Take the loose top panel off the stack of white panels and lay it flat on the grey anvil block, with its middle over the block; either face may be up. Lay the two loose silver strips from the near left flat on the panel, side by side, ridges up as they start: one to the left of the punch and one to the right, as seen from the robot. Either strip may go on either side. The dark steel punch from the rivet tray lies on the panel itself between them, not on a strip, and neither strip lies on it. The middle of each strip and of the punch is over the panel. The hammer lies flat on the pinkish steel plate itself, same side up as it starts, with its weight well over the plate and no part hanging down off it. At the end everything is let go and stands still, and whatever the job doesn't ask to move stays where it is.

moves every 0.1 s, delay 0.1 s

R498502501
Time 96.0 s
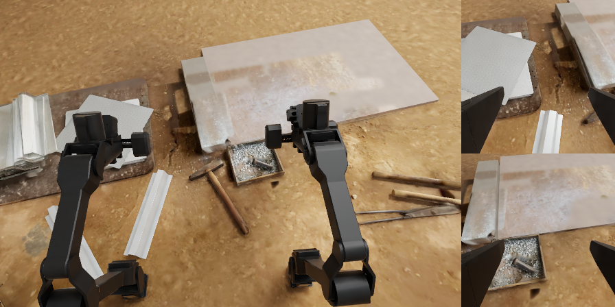C558 R542662375492564577600501509086 L420664366499566576600498503086

R492508505500498500500
R485517509500497500500
R477524512501496500500
R468532512501494500500
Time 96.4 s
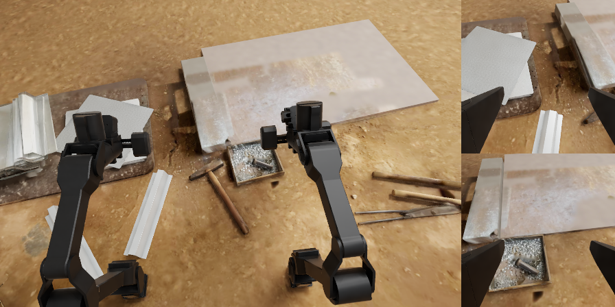C558 R538667377490564576599501513086 L420664366499566576600498503086

R461539510501493500500
R456545506501492500500
R453548500501492500500
R452550493501491500500
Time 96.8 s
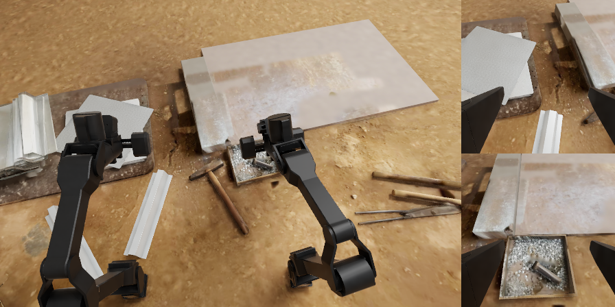C558 R522683380482563576597500523086 L420664366499566576600498503086

R452551485501491500500
R455551478501491501500
R460548472502491501500
R465544468502491501500
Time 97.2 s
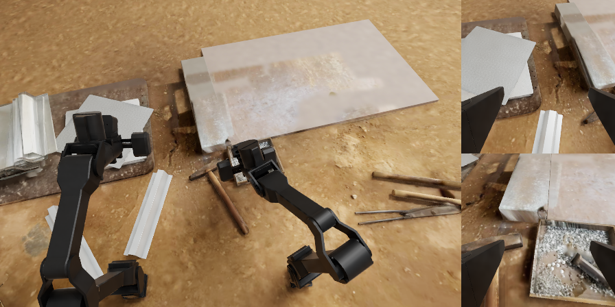C558 R503704373472561574593500536086 L420664366499566576600498503086

R472539466501491501500
R478534466501492501500
R485528469501494501500
R490522474501495500500
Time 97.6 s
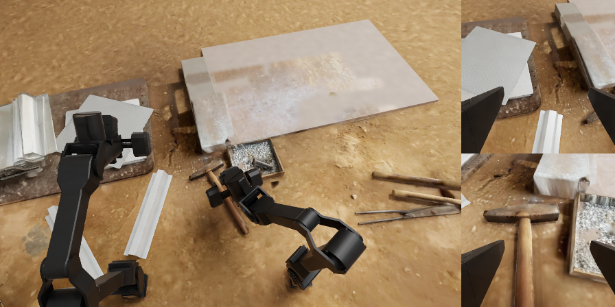C558 R492718359463560571588500547086 L420664366499566576600498503086

R493516480501496500500
R497509488
R499503496
hold
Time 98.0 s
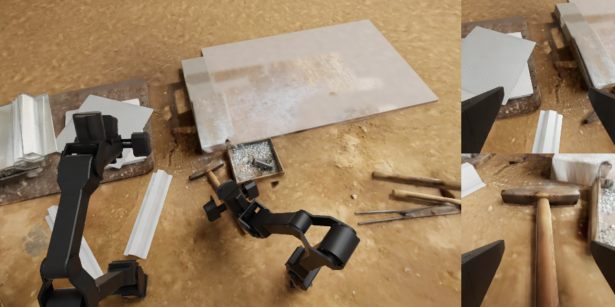C558 R489724352459559570586499551086 L420664366499566576600498503086

hold
hold
hold
R500506500500500500474
R499511500500499501474
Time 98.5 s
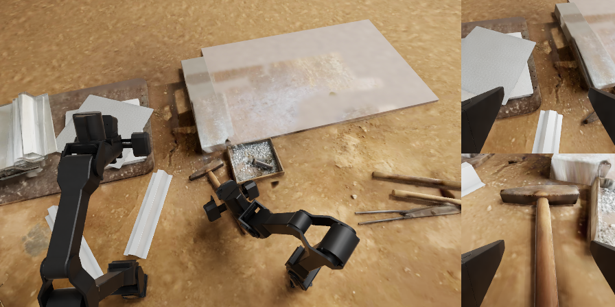C558 R489724352460559570586499550080 L420664366499566576600498503086

R500513500500499500487
R499513500500500500509
R499514500
R500509501
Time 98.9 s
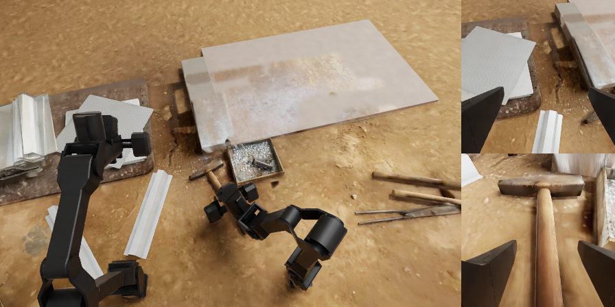C558 R489729352459558570586500551061 L420664366499566576600498503086

R501507500
R501508500
R500507500
R500505500
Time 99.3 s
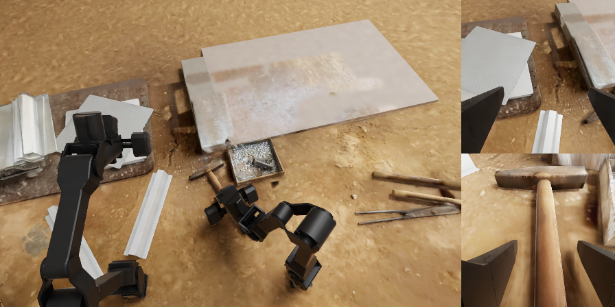C558 R489733352459558570586500551060 L420664366499566576600498503086

R500502500500499500460
R500501500500499500460
R500501500500500500460
R500501500500500500476
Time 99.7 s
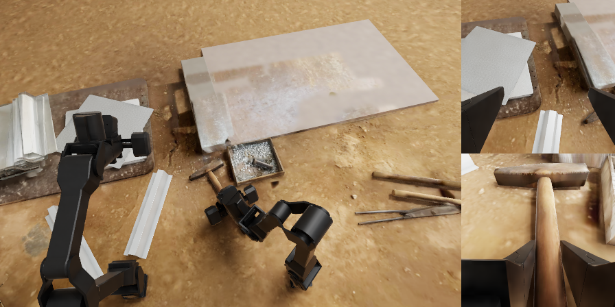C558 R489733352458558570586500551022 L420664366499566576600498503086

R501501500500500500481
R501501500500500500481
R499492502501501501481
R497483504
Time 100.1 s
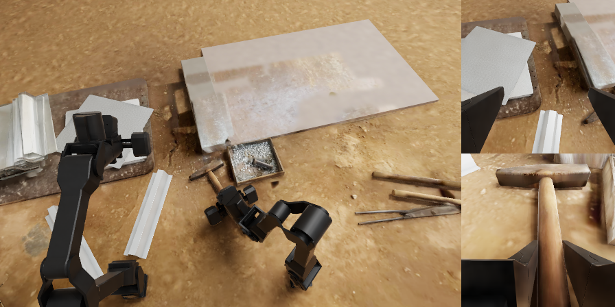C558 R489733352458558570586500551020 L420664366499566576600498503086

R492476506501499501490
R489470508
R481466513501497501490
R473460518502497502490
